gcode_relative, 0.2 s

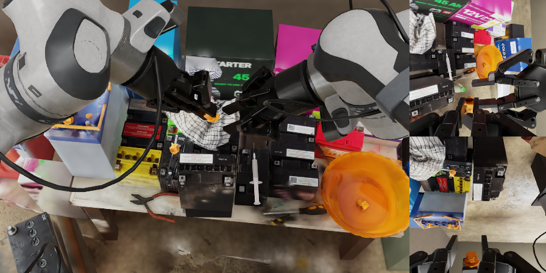R 434 -32 368, 1 75 -66, -100 0 -1, 36. L 435 12 396, 0 -64 -77, -13 -76 63, 15. Camera 11 10 1049, 49 1 -87, 0 -100 -1

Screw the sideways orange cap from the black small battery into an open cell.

T1 G91 G1 X-0.9 Y-21.4 Z-8.9 A-2.5 B-4.0 C5.2 S36.0
T2 G91 G1 X12.1 Y25.0 Z-2.4 A2.6 B2.7 C5.5 S0.0
